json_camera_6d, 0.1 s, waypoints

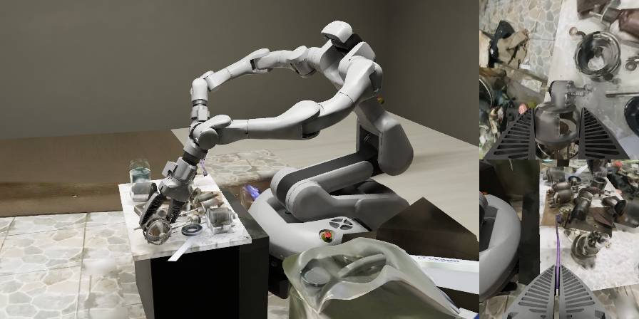R -161 2 2150, 6 96 -28, -98 0 -19, 5. L -276 214 1633, -48 87 12, 75 34 58, 83. Camera 823, 0 -94 -34
{"right": {"position": [-0.161, 0.002, 2.150], "rotation": [0.186, -0.286, -0.940, -0.981, 0.003, -0.195], "gripper": 0.005}, "left": {"position": [-0.276, 0.214, 1.633], "rotation": [-0.461, -0.364, 0.809, 0.745, 0.336, 0.576], "gripper": 0.083}}

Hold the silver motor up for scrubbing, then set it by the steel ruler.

{"right": {"position": [-0.155, 0.016, 2.160], "rotation": [0.155, -0.291, -0.944, -0.985, 0.026, -0.170], "gripper": 0.000}, "left": {"position": [-0.277, 0.217, 1.631], "rotation": [-0.465, -0.364, 0.807, 0.742, 0.338, 0.580], "gripper": 0.042}}
